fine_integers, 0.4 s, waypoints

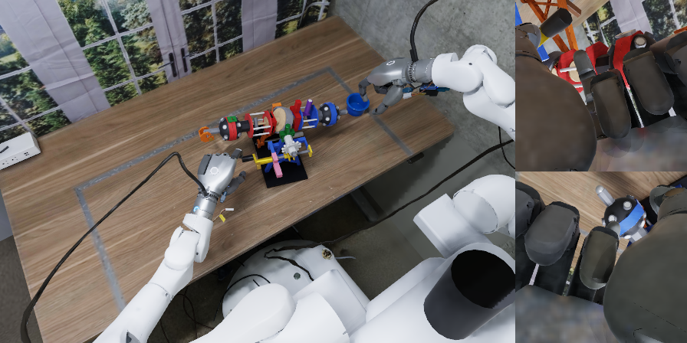R 378 -336 291, -1 1 -100, -98 19 1, 36, tips -61 -131 237, -58 -177 237, -24 -130 145, -1 -129 144, 15 -131 138. L 468 35 177, 36 -55 -76, 77 -29 57, 37, tips -57 146 222, -58 192 222, -26 152 124, -7 162 127, 13 158 114. Camera -15 290 1093, 42 -27 -87, -54 -84 0
37805,-33609,29138,-19996,24225,155,3632,-6084,-13051,23661,-5831,-17686,23716,-2426,-13021,14485,-128,-12913,14425,1513,-13148,13843,46770,3545,17726,20810,12517,382,3708,-5713,14555,22220,-5773,19169,22190,-2569,15213,12436,-742,16196,12705,1346,15768,11369

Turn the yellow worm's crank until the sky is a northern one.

37060,-34620,28503,-20047,24274,-21,3933,-6072,-13081,23654,-5813,-17642,23707,-2426,-13022,14484,-125,-12907,14439,1511,-13152,13836,47511,2546,17294,20629,12774,-783,3953,-5706,14572,22216,-5764,19148,22187,-2567,15210,12441,-742,16196,12705,1345,15770,11366
